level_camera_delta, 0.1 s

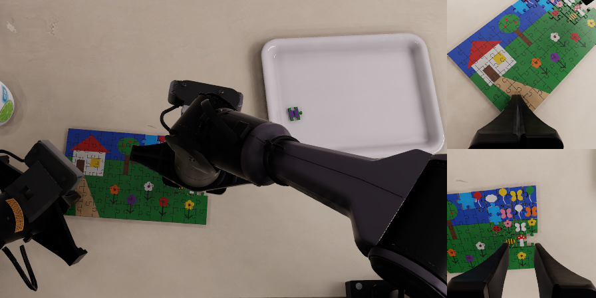R 36 793 187, -1 100 0, 99 1 -16, 29. L -129 821 159, 41 85 33, 66 -3 -75, 0. Camera 836, 9 96 28, 100 -9 0

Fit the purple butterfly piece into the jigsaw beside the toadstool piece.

R509488504499540500499 L496504496498500502500
